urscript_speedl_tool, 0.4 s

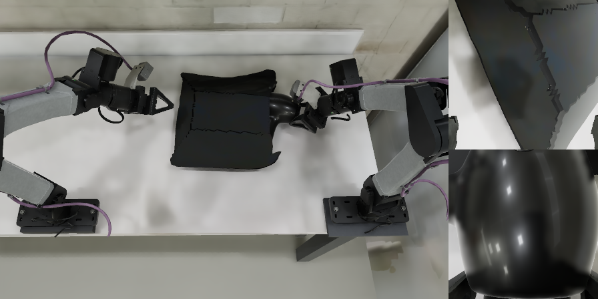R 229 894 516, -61 77 21, 34 2 94, 66. L -157 812 490, 74 64 20, 66 -64 -39, 89. Camera 942, 2 91 41, 100 -2 0

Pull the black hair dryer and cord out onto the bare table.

speedl(in_tool([0.003, 0.002, -0.001, -0.01, 0.01, -0.01]), a=5) # right
rq_move(161) # right
speedl(in_tool([0.016, 0.083, 0.077, 0.34, -0.15, 0.29]), a=5) # left
rq_move(3) # left
